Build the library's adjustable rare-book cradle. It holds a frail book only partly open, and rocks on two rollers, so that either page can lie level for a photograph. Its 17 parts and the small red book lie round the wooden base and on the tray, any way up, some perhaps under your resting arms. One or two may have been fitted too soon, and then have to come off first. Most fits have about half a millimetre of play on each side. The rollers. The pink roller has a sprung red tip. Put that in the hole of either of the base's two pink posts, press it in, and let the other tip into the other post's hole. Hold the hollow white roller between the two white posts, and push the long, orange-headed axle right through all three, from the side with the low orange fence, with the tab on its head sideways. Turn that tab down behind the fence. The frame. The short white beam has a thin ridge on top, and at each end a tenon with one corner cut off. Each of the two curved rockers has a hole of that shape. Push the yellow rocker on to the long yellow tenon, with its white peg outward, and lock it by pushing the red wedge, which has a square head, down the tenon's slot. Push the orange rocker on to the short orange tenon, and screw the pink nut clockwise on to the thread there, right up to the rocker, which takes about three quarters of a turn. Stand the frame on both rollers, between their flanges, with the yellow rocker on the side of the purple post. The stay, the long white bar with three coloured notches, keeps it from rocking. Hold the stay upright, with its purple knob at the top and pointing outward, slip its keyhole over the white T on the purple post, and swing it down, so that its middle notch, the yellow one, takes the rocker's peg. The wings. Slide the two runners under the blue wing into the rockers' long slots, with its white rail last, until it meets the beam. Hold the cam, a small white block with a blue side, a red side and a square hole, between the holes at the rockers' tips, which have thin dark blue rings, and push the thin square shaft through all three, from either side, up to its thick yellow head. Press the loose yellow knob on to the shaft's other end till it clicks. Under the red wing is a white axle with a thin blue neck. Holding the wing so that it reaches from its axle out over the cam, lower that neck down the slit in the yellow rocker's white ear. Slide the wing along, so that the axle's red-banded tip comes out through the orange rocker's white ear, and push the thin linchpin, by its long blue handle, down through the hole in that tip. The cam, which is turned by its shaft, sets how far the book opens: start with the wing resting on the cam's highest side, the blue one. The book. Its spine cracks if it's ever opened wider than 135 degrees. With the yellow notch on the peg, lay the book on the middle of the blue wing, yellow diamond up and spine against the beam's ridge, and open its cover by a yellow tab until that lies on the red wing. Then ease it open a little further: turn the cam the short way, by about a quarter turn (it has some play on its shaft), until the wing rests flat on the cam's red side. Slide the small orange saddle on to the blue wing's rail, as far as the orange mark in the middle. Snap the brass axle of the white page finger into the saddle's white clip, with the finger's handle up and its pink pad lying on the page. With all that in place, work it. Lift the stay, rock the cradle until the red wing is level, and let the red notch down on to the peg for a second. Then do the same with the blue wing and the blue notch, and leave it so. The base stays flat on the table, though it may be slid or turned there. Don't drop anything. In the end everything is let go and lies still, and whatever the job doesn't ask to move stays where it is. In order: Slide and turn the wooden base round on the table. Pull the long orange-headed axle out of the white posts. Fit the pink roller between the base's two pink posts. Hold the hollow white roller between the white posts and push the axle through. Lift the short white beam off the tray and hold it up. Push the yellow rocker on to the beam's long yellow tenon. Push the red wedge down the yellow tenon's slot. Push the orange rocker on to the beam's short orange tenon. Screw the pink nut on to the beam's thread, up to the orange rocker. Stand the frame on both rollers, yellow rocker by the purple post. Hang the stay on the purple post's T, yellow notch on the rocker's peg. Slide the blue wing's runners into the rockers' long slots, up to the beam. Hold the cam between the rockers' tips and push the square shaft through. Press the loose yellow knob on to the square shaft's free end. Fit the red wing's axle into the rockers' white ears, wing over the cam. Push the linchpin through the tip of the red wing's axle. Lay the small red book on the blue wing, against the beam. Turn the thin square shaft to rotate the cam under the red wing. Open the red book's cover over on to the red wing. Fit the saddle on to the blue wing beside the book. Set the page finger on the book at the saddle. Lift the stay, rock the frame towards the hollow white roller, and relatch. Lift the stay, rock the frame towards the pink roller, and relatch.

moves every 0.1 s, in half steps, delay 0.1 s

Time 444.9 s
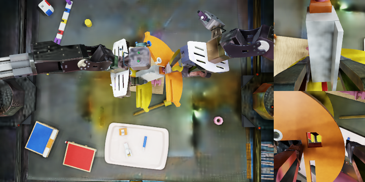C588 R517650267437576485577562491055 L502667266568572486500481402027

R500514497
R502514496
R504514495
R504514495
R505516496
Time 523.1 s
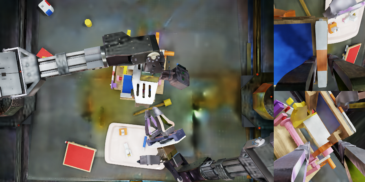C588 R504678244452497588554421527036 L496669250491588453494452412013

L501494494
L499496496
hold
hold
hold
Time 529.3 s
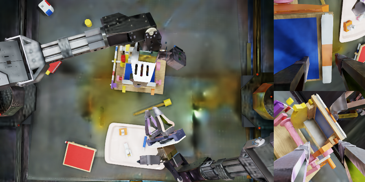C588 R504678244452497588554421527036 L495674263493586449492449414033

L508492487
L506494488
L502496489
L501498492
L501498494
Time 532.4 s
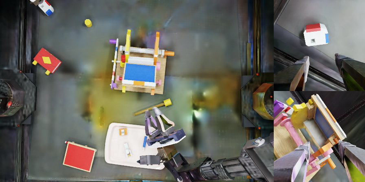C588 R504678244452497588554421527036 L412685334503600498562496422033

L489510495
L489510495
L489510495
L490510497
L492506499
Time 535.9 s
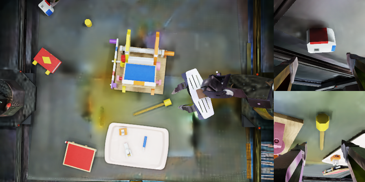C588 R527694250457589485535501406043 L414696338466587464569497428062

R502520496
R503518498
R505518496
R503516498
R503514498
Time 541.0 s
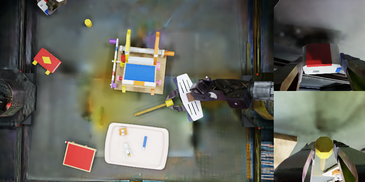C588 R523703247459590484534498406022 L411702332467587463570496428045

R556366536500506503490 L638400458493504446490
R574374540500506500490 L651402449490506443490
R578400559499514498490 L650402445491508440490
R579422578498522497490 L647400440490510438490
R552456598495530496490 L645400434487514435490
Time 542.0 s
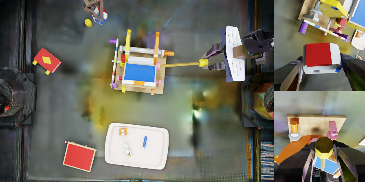C588 R545676281454588492504493400022 L471666309539574445527434430045

R506534580495522506490 L661478425483490419490
R501538546497512502490 L663504435484478420490
R496528518 L629550460485470442490
R498518504 L593582479487468462490
R498510501 L549578492491478481490
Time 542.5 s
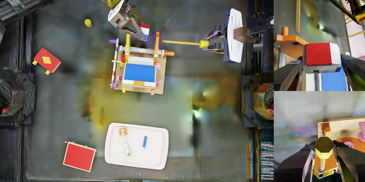C588 R547681294450587497492492401022 L503667297576537447493424436045

R500510500 L519564499494488492490
R498508501 L503534498496494498490
R498508501 L500516497
R498504501 L499504496
L501502494
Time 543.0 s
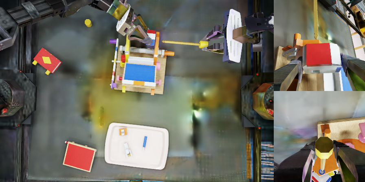C588 R547682294451587496492491401022 L508677297582533453495422437045

L500502493
L499502496
hold
hold
hold
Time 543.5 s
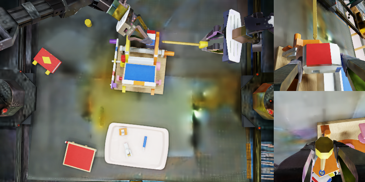C588 R547683294451587495492490401022 L508677297582532453494422437045

hold
hold
hold
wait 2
R495496504502500503490 L504498495
R490496503 L507498492500500497490
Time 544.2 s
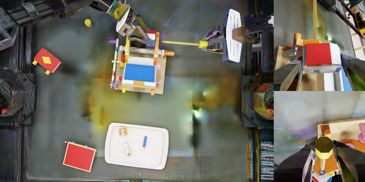C588 R547683294451587495492490401022 L507677296582532453494422437045

R492498503 L505498494
R494498499 L503498498
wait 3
R496500498
R496500495
R495500496
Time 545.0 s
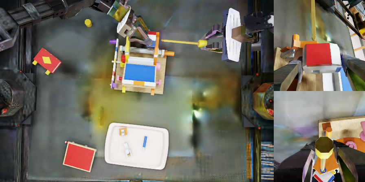C588 R546682295450586496492491401022 L508677296583531453494422437045

R498500497
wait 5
R499500498 L500500500
R496500501
R493500500
R491500501
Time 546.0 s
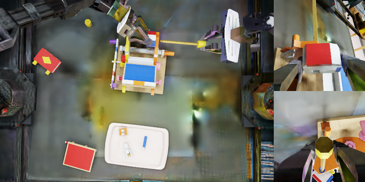C588 R545682294450586496492491401022 L508677296583531453494422437045

R491502501
R492502503
R492502503
R490500503
R490502503
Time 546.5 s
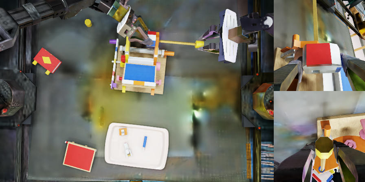C588 R543682294449586496492491401022 L508677296583531453494422437045

R493502500
R496502501
R498502501
hold
hold
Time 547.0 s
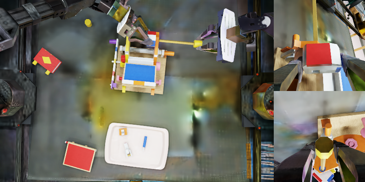C588 R542682295449586496491491401022 L508677296583531453494422437045

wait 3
R497500500 L502500499499500498490
R494500502
R491500501
R491500501
R490500500
R491500501
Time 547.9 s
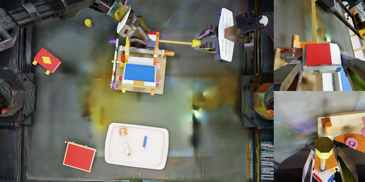C588 R541682295450586496492490401022 L508677296583530453493422438045

R486500501
R482498503
R474500502
R468500504
R456498505
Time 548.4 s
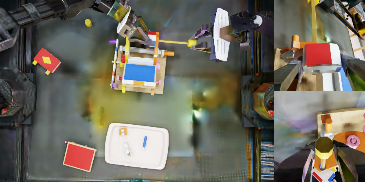C588 R537682295450586496492490401022 L508677295583530453493422438045

R454498504
R464498504
R468498504
R471498504
R475498503
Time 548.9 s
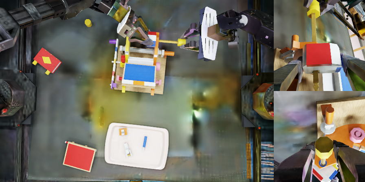C588 R529682296450586496492490401022 L508677295583530453493422438045

R478496504
R484498502
R484498502
R484498502
R482498503
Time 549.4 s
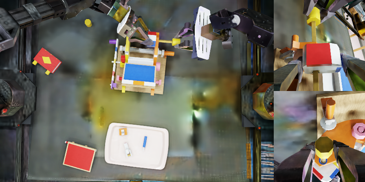C588 R524683296450586496492490401022 L508677295583530453493422438045

R485496503
R491496501
R496496501
hold
hold
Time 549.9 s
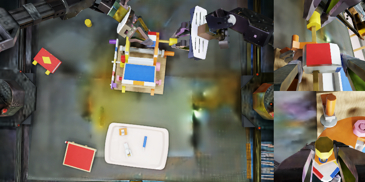C588 R522683296450586496492490401022 L508677295583530453493422438045

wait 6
R493502498497502500490 L496502501498502501490
R485502493496504501490 L492502499496504501490
R484504495 L492502499
R484502495 L497502500
R486502498 L498504501
R488502497 L498504501
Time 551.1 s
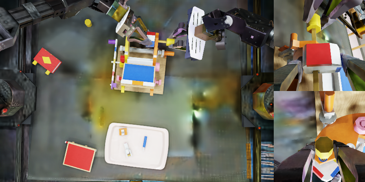C588 R520682296449586496490489401022 L507677295582529451492421439045

R486502498
R483502497
R478502497
R474500499
R479500498
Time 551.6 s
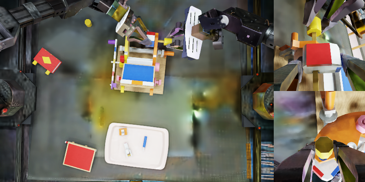C588 R518683297450586495490489401022 L507677295582530451492421439045

R483502497
R482500499
R483500497
R486502498
R488502497
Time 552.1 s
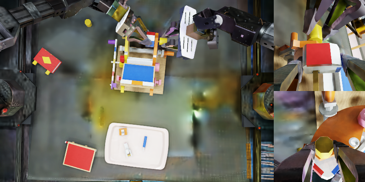C588 R514683297449586495490489401022 L507677295582530451492421439045

R488502497
R490500497
R493500498
R495500496
R495502496
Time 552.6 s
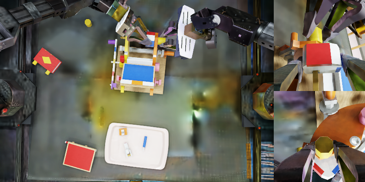C588 R513683297450586495490489401022 L507677295582530451492421439045

R495502496
R495502496
R495500496
R496500495
R496500495
R496500495
R495500496
R498502497
R498500497
R496500495
R498500497
R498500497
R496500495
R498500497 L500500500500500500516
R498500497 L500500500500500500516
R498500497 L500500497500500500514
R496500495
R496500495
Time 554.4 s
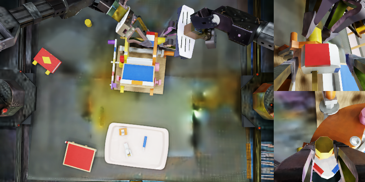C588 R513683297450586495490489401022 L507678295582530451492421439060

R498500497
R496500495
R496500495
R498500497
R498500497
R498500497
R498500497
R498500497
R498500497
R496500495
R498500497
R498500497
R496500495
R496500495
R496500495 L478488514
R496500495 L456478527
R499500496 L450428534
L453382537
L449388512498508524500
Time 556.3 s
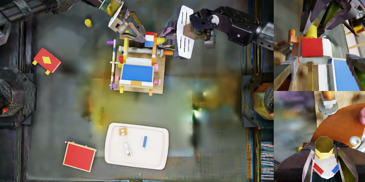C588 R512683297449586495490489401022 L501671298582530450493420440061

L444416491493518548500
L428478496493516572500
L413524509498510586500
L404544535504498591500
L400548553513488592500
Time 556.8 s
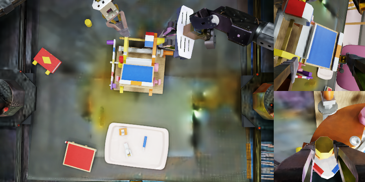C588 R512683297449586495490489401022 L486662297556558441527420447061

L400542573519476590500
L398536587525470588500
L398528597531462584500
L400522603536456580500
L417556593534460564500
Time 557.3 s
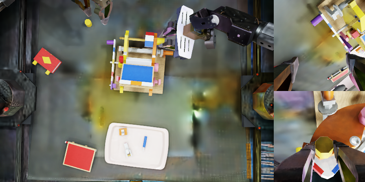C588 R512683297449586495490489401022 L463670312513590459579465450061

L433590581532464551500
L461614548521480529500
L477622519511492515500
L488598501505496506500
L491576494
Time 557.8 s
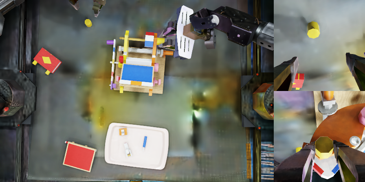C588 R512683297449586495490489401022 L453688322494597474592495462061

L493544498
L494524502
L497514502
L495512504
L497512502
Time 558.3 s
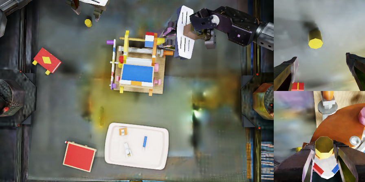C588 R512683297449586495490489401022 L452694321494597475593496463061

L497512502
L497508502
L498504501
hold
hold
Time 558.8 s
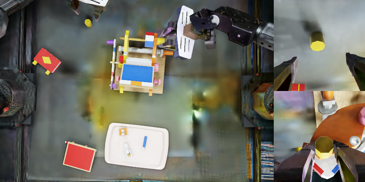C588 R512683297449586495490489401022 L451695322493597475593497463061

hold
hold
L498492504500486500483
L494484509500470500483
L489478513499448498491
L484474519500430497500
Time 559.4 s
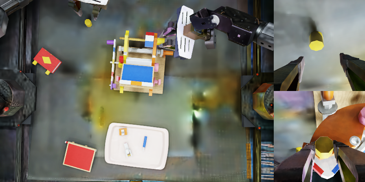C588 R512683297449586495490489401022 L452695322495596474597499474045

L487490512502452496500
L494510505502480496500
L500510497
hold
L503496500
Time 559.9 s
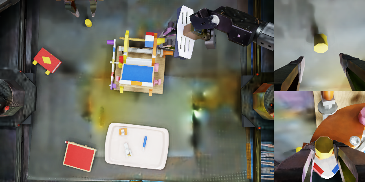C588 R512683297449586495490489401022 L450696323502596473600498500044

L503494500
L503494500
L503496500
L503494500
L501496502
L500496500
L500496500
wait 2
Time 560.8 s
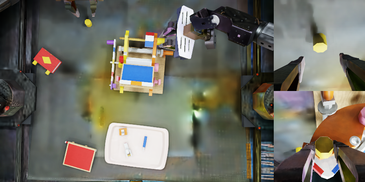C588 R512683297449586495490489401022 L450696323502596474600498500044

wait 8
L500524493500498500500
L499546486500496500500
L500556483
L501556482
L498550484
L497542485
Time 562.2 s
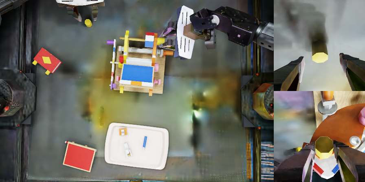C588 R512683297449586495490489401022 L450703321504597475600497502044

L499532488
L497526490
L496520491
L497518492
L497516492
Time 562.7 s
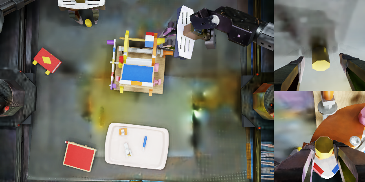C588 R512683297449586495490489401022 L450706320504597475600497502044

L497514492
L497512492
L497512492
L498510494
L499506496
hold
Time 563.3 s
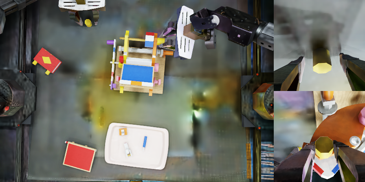C588 R512683297449586495490489401022 L450708319503597474600498502044

hold
hold
L498502501500500500460
L500502500500500500460
L500500503500500500471
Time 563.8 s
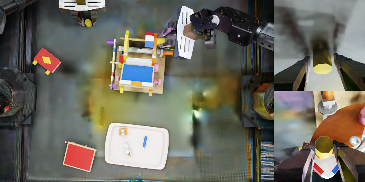C588 R512683297449586495490489401022 L450708319503597474600498502025

L501500502500500500479
L500500500500500500479
L498500501500500500479
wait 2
L501470502
L502442499
L514436462484520475490
L527440428467540452490
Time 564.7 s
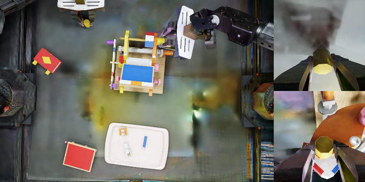C588 R512683297449586495490488401022 L449706318501596472600499501021

L534460408463548436490
L536472404461544427490
L543470414470536418490
L547464426476528413490
L550452443487518408490
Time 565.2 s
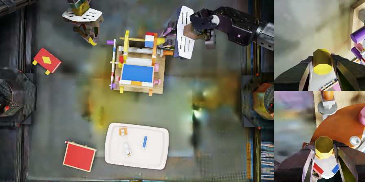C588 R512683297449586495490488401022 L458698297533574442578444472021

L551446458495510405490
L549442479506498404490
L546440496515488405490
L539442519528476410490
L532444534536468414490
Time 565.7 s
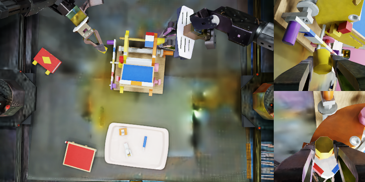C588 R512683297449586495490488401022 L469688290571538441518409463021

L529452546540462429490
L525462548537460443490
L534472532525472467490
L540482518511484485490
L530490503502494493490
